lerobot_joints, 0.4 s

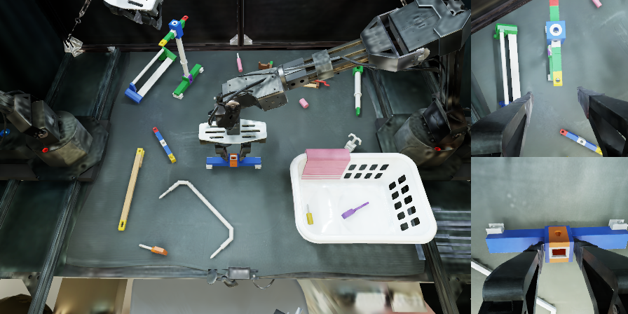R joints 4 31 -10 0 67 94, -45 17 50, 0 1 -100, 1 -100 -1, 26. L joints 24 -22 21 21 69 -45, 192 211 267, 46 -20 -87, -43 -90 -1, 42. Camera -399 -5 674, 50 2 -87, 1 -100 -2
{"right_j1.pos": 3.7, "right_j2.pos": 31.2, "right_j3.pos": -9.8, "right_j4.pos": 0.1, "right_j5.pos": 67.2, "right_j6.pos": 94.2, "right_grip.pos": 43, "left_j1.pos": 24.1, "left_j2.pos": -22.0, "left_j3.pos": 21.0, "left_j4.pos": 21.3, "left_j5.pos": 69.0, "left_j6.pos": -45.1, "left_grip.pos": 70}

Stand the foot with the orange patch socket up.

{"right_j1.pos": 3.7, "right_j2.pos": 31.7, "right_j3.pos": -9.7, "right_j4.pos": 0.1, "right_j5.pos": 67.1, "right_j6.pos": 94.3, "right_grip.pos": 0, "left_j1.pos": 24.4, "left_j2.pos": -21.9, "left_j3.pos": 20.9, "left_j4.pos": 20.8, "left_j5.pos": 68.4, "left_j6.pos": -44.7, "left_grip.pos": 68}
